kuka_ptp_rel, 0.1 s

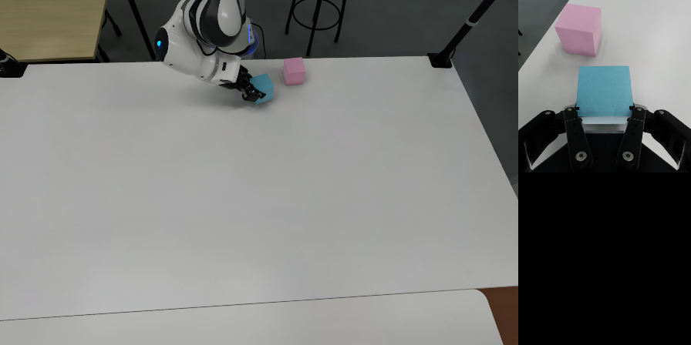R joints 31 2 -36 -138 43 109 -143, 394 120 48, -28 66 -70, 92 38 0, 54. Camera 1020 117 753, -42 2 -91, -3 100 3

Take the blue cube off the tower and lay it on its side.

PTP_REL {A1 -0.06, A2 0.36, A3 0.07, A4 0.00, A5 0.26, A6 0.11, A7 -0.32}
GRIP(14.4)
